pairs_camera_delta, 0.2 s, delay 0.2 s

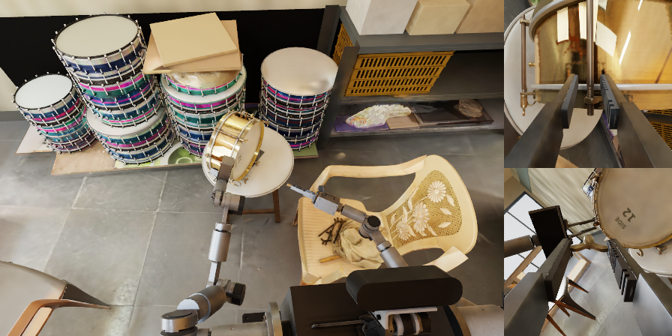R 170 78 1126, -88 -39 28, 33 -5 94, 31. L -111 -8 1230, 1 -36 93, 29 -89 -35, 21. Camera 1328, 1 -58 -81

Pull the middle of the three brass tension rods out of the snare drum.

R: position x=+0 y=+0 z=+0 rotation rx=+0.0 ry=-0.1 rz=-0.1 grip=-31 | L: position x=-1 y=-2 z=+4 rotation rx=+0.1 ry=+0.2 rz=-0.5 grip=+1
